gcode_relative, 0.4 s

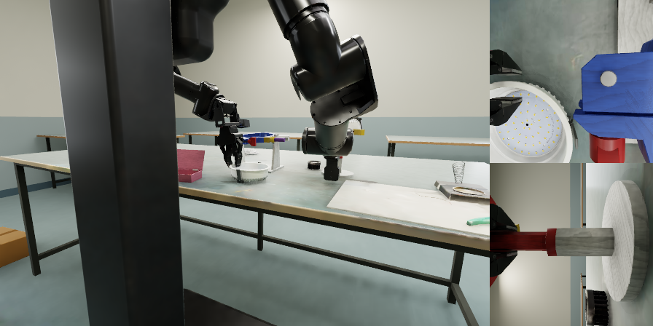R 524 -329 128, 100 0 -5, 0 100 1, 22. L 293 11 47, -1 -17 -99, -4 -99 17, 26. Camera -479 -451 212, 87 47 -18, 47 -88 0

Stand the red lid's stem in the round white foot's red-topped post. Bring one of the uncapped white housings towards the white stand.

T1 G91 G1 X0.0 Y0.1 Z0.4 A-0.3 B0.1 C-0.1 S39.9
